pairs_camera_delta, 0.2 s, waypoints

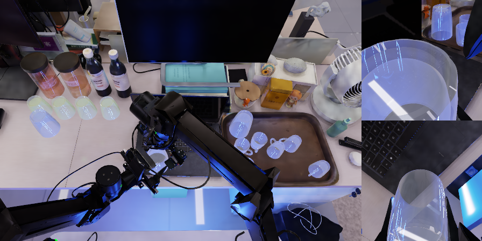R -60 85 718, -11 42 90, 64 73 -26, 84. L -73 122 767, 71 -43 55, 65 71 -28, 69. Camera 847, 2 -51 -86

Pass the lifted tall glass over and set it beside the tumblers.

R: position x=+16 y=-6 z=-9 rotation rx=-1.1 ry=+0.8 rz=-0.7 grip=+1 | L: position x=-30 y=+2 z=-6 rotation rx=-0.2 ry=-1.5 rz=-3.0 grip=-42
